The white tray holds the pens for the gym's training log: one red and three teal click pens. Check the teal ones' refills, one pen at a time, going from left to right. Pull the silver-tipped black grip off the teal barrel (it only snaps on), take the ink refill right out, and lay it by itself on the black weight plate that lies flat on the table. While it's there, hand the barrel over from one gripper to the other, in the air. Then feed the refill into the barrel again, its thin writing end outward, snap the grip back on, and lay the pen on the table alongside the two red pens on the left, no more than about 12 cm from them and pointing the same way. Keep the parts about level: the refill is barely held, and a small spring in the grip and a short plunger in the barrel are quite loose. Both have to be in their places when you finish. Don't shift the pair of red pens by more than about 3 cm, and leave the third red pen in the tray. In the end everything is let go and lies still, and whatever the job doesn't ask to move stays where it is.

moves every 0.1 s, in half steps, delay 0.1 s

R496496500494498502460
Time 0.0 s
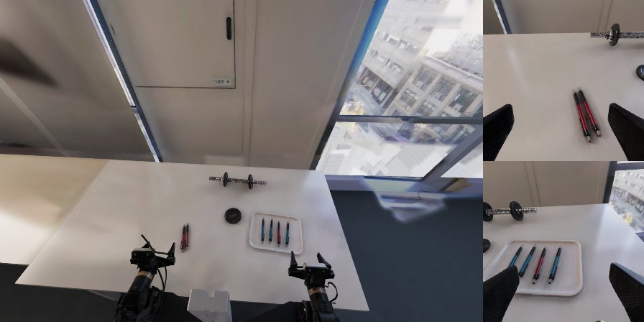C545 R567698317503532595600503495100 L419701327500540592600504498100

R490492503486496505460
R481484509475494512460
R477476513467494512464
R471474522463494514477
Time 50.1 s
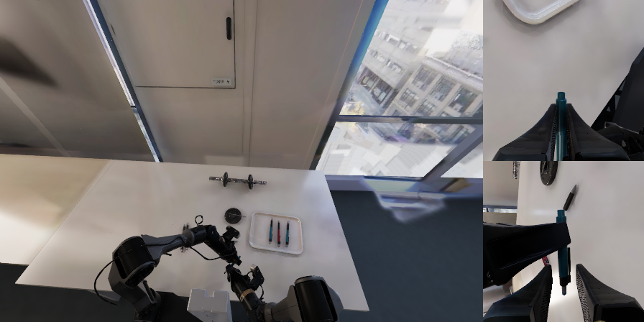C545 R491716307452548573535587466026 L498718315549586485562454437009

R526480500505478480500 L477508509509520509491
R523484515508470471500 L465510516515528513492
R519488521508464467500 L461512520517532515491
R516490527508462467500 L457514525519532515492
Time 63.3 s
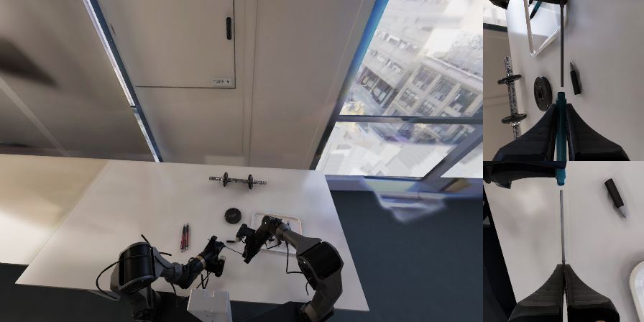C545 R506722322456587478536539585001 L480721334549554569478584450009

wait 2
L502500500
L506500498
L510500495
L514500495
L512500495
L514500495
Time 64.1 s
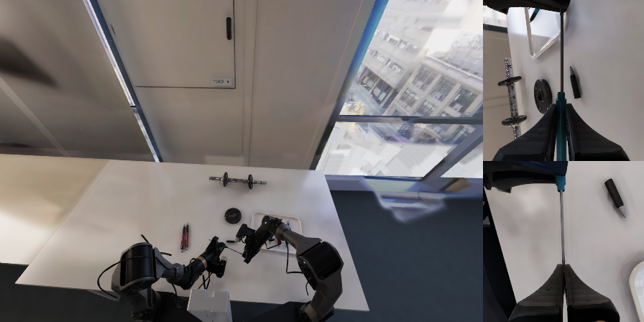C545 R506722322456587478536539585001 L482721333549554569478584450009

L514502495
L514502495
L508502498
L504500498
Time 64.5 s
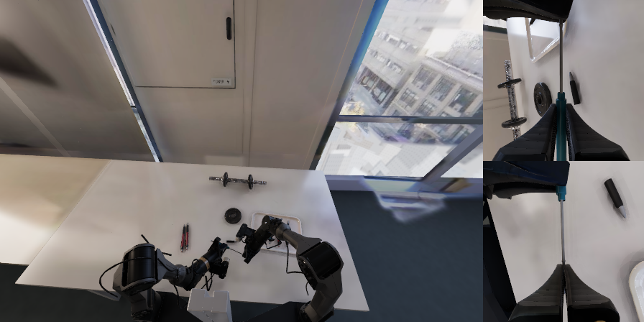C545 R506722322456587478536539585001 L484721332549554569478584450009

hold
hold
hold
L518500493
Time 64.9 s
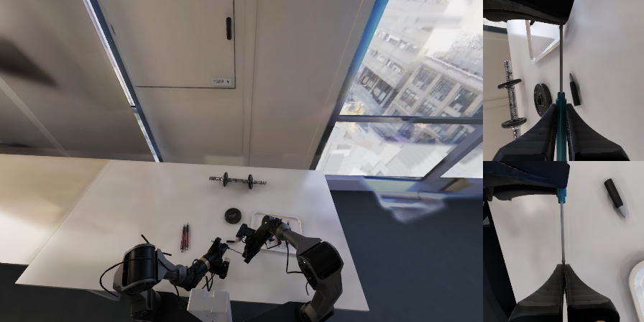C545 R506722322456587478536539585001 L484721332549554569478584450009

L531500488
L535500486
L531500488
L525500490
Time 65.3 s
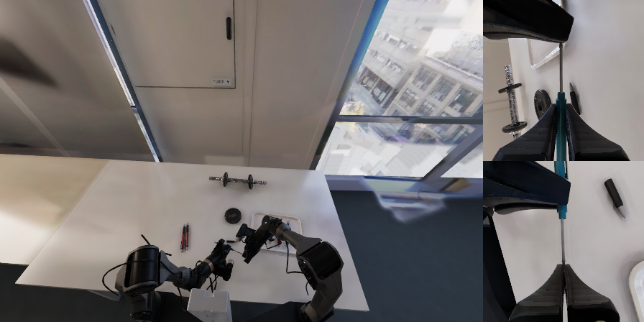C545 R506722322456587478535539585001 L489721330549554569478584450009

L522500493
L520500493
L518500495
L514500495
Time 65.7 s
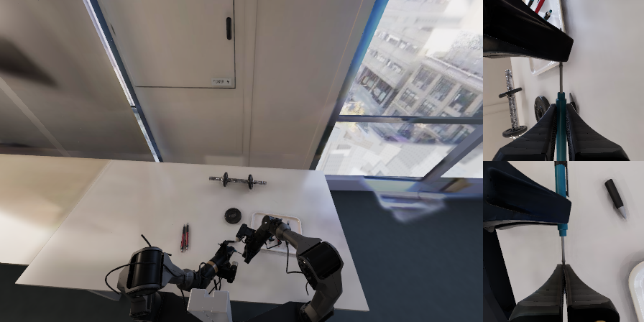C545 R506722322456587478535539585001 L493721329549554569478584450009

L512500497
L512500497
L508500498
hold
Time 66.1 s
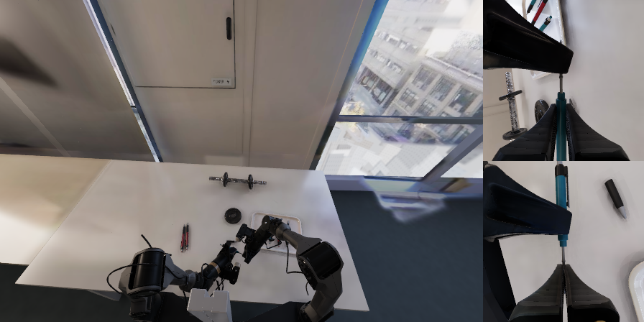C545 R506722322456587478535539585001 L495721328549554569478584450009

R498500498500500500522
R498500498500500500522
R500498498500500500514
R500498500
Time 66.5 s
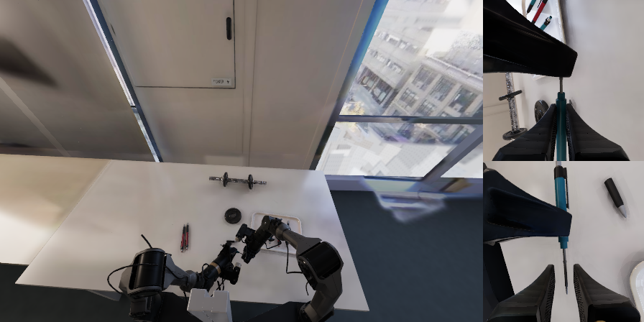C545 R506722322457587478536539584021 L495722328549554569478584450009

hold
hold
hold
hold
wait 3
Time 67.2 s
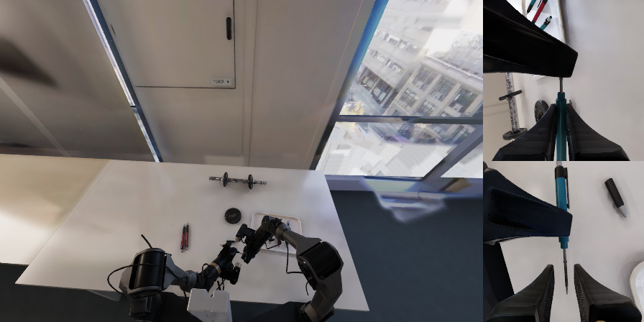C545 R506722322457587478536539585022 L495722328549554569478584450009

R506486504
R514474505
R500468524510490499500 L485504509
R485470543520482497500 L469508516
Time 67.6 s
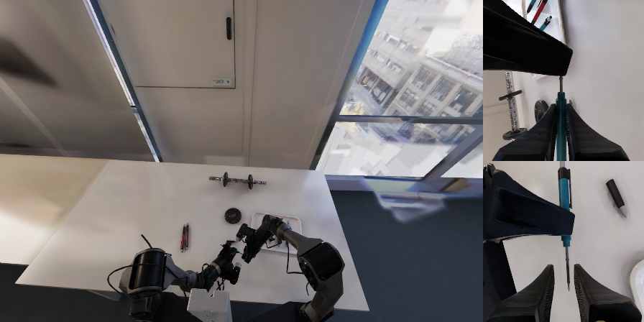C545 R506719322456587478534539586022 L495722328549554569478584450009

R466484560530476494500 L449510521
R454500565532472492500 L439506524
R467510546522480493500 L457498517
R465516552524480493500 L457490517
